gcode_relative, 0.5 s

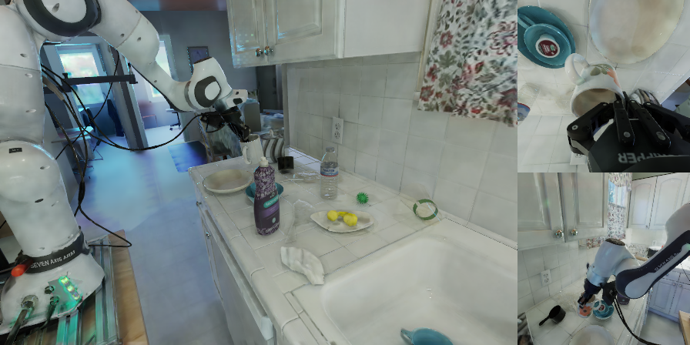R 645 206 195, 41 7 -91, -7 100 4, 8. Camera 187 -693 476, 45 80 -39, 85 -52 -8

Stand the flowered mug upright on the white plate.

G91 G1 X-54.8 Y70.2 Z-52.3 A-2.6 B7.5 C-0.3 S0.2
